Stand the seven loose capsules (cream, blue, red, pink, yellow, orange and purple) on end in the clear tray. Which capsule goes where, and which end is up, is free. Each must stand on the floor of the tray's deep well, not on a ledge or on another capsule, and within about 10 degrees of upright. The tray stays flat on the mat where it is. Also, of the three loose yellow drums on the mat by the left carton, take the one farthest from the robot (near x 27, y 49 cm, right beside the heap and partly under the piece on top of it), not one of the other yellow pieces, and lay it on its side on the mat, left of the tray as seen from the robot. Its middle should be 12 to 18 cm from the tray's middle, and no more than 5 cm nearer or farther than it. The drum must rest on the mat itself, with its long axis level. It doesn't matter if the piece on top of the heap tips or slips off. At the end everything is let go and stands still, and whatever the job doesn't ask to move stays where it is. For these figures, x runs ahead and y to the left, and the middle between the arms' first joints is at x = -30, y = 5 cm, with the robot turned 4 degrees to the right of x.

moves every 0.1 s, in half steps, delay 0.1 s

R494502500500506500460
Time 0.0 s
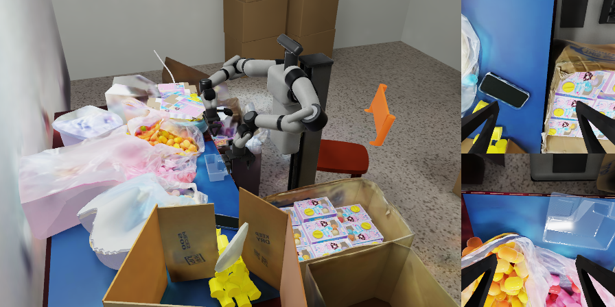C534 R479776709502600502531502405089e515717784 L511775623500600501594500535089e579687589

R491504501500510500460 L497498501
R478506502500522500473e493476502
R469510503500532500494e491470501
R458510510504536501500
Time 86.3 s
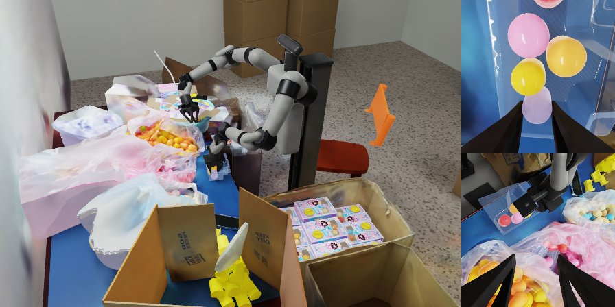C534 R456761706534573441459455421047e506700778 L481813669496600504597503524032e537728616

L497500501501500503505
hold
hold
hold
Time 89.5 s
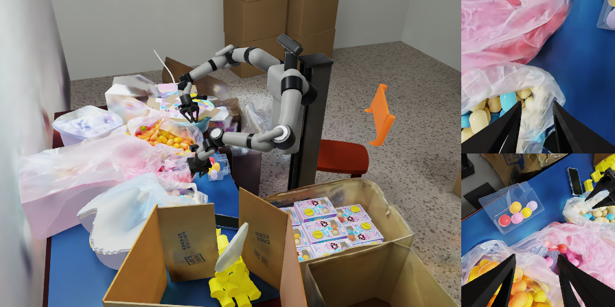C534 R456761706534573441459455421047e506700778 L462788628476596517592516536036e552712596

L485514454508498501500
L475512435508492503500
L477520447506494502500
L485532467506496500500
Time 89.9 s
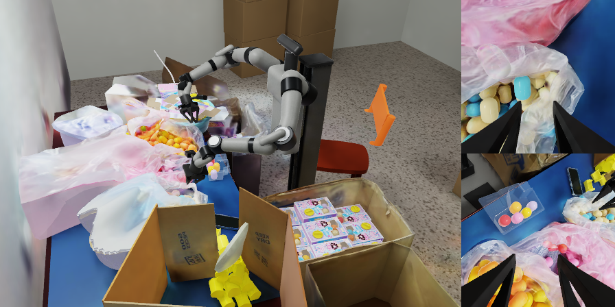C534 R456761706534573441459455421047e506700778 L457790617472594520590518539036e553713595

L489538479505498498500
L486528491
L486518491504500500500
L491512495
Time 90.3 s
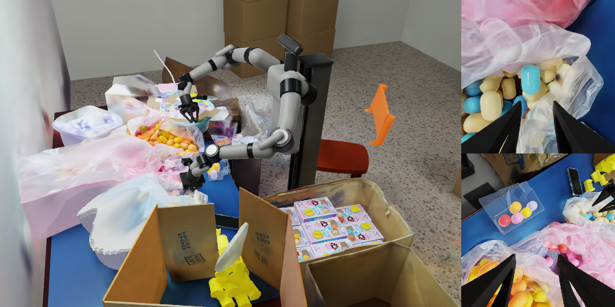C534 R456761706534573441459455421047e506700778 L454795612471593522590518541036e552717596

L497516497
L498516499503500499500
L496514499
L497512497
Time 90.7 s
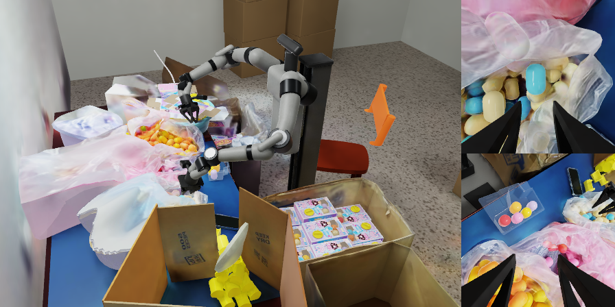C534 R456761706534573441459455421047e506700778 L452797610471593523589518541036e551718597

L497512497
L498512499503498499500
L498512499
L499510502
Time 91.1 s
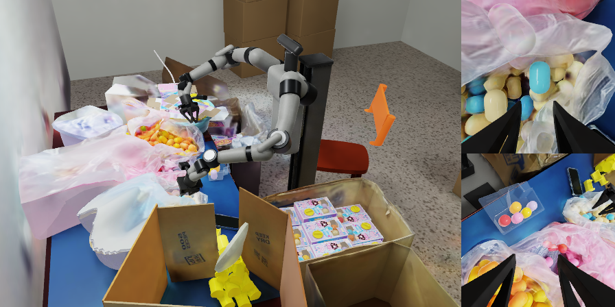C534 R456761706534573441459455421047e506700778 L451798608470593523589518542036e550719598

L501506503
L501504503
L501504503
L503504503
L503506503
L503504503
L501504503
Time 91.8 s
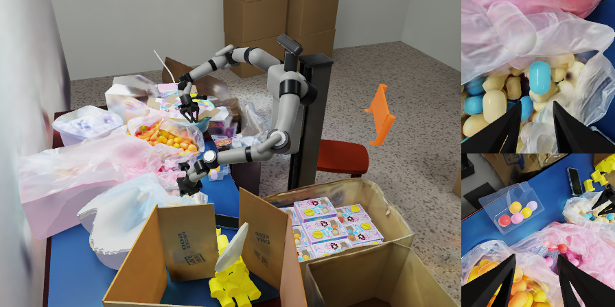C534 R456761706534573441459455421047e506700778 L451799608470593523589518542036e550719599

hold
hold
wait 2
L499506502500502500510
L497514503500502500510
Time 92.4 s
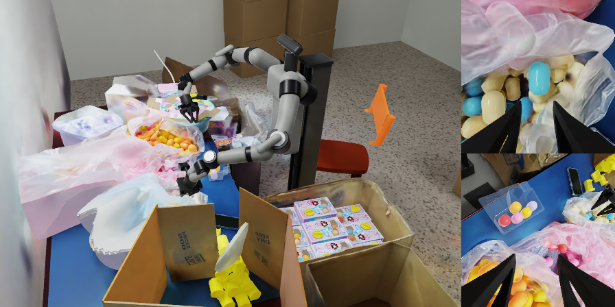C534 R456761706534573441459455421047e506700778 L451799609470593523589518542038e549720599

L491528512500502500506
L488534515
L488524515
L490518511
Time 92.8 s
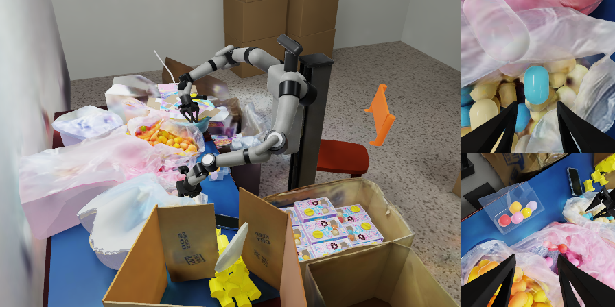C534 R456761706534573441459455421047e506700778 L450805610472593524590517541046e547723601

L487514506
L489514507
L491512507
L492508505
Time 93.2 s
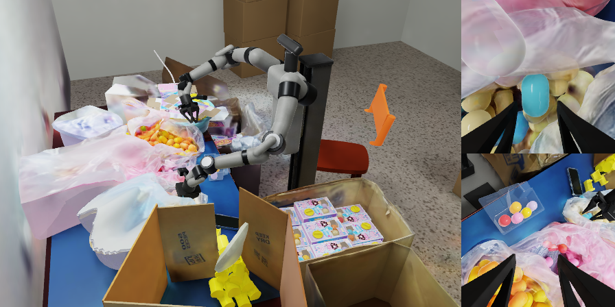C534 R456761706534573441459455421047e506700778 L449808612472593524590517541046e545725604

L492506504
L493506502
L492508504
L492508504
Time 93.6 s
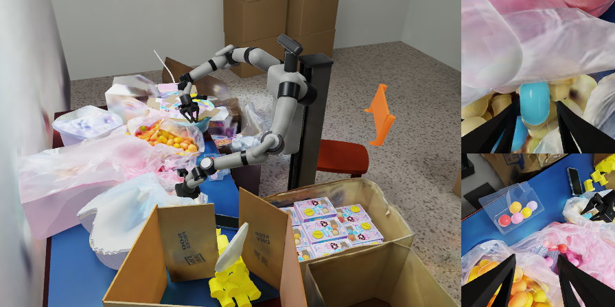C534 R456761706534573441459455421047e506700778 L448810613472593524590517541046e544726605

L492504504
L494500500
L494496498
L494496498
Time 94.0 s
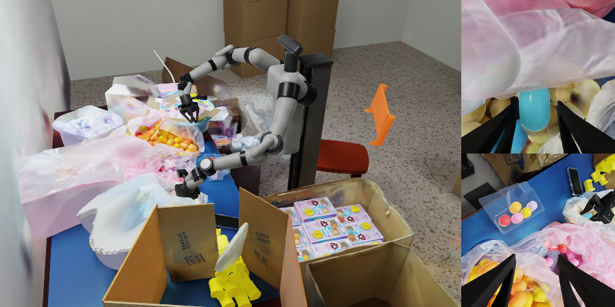C534 R456761706534573441459455421047e506700778 L448811613472593524590517541046e543726606

L496498499
L496498499
L496498499
hold
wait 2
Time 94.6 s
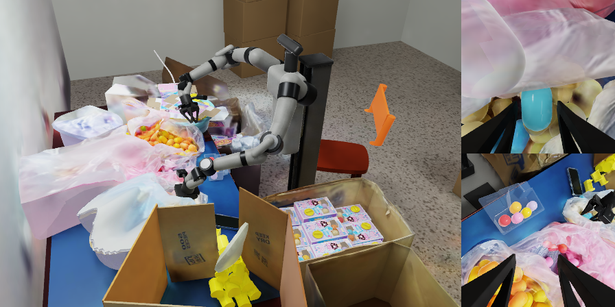C534 R456761706534573441459455421047e506700778 L447811613471593524589517541046e543727606

hold
L500500500500502500495
L500500500500502500495
L500498500500500500490
L498498499500500500490
L499498497500500500490
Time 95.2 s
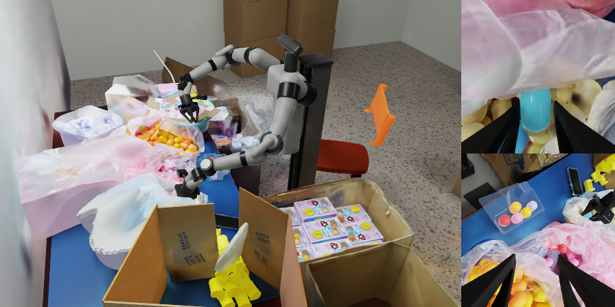C534 R456761706534573441459455421047e506700778 L448811613472593524590517540035e543727606

L497496497499500502490
L496496499499500502490
L496496499499500502490
L497496497499498502495
